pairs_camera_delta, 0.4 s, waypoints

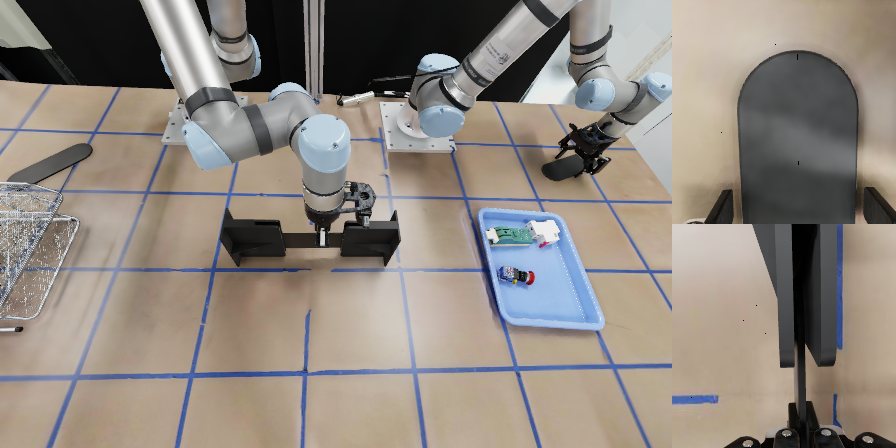R -33 28 678, -6 49 87, 2 87 -49, 7. L 800 -197 981, -5 50 87, -37 -81 45, 88. Camera 709, 6 -50 -87

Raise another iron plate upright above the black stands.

R: position x=-2 y=+17 z=+34 rotation rx=+0.0 ry=-0.1 rz=-0.4 grip=-7 | L: position x=-2 y=+1 z=+2 rotation rx=+0.1 ry=-0.3 rz=+0.0
